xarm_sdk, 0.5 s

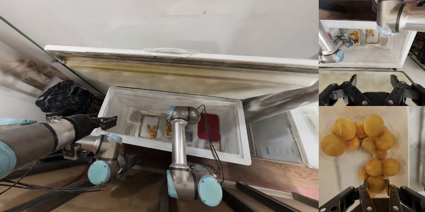R 481 -103 76, 11 12 -99, 9 99 13, 47. L 263 201 1045, 49 -2 -87, 4 100 0, 87. Camera 172 -72 1448, 36 11 -92, 11 -99 -8
right.set_servo_cartesian([481.2, -102.9, 75.5, 172.4, 5.6, 173.8])
right.set_gripper_position(454)
left.set_servo_cartesian([263.1, 201.0, 1044.9, -179.8, 29.4, 178.1])
left.set_gripper_position(848)

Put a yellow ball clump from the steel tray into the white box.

right.set_servo_cartesian([482.1, -102.8, 74.0, 172.5, 5.7, 174.0])
right.set_gripper_position(582)
